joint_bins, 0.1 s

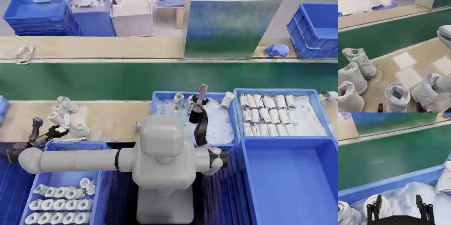R joints 2 5 -12 -128 46 60 -66, 466 -247 184, 80 -29 -53, -34 -94 1, 69. L joints -22 101 87 -55 -105 -31 -67, 273 653 132, 74 -36 -57, -43 -90 1, 70. Camera -199 -11 1237, 47 -2 -88, -2 -100 1

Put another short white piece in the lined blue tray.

128 128 128 128 128 128 128 255 128 127 128 128 128 128 129 255
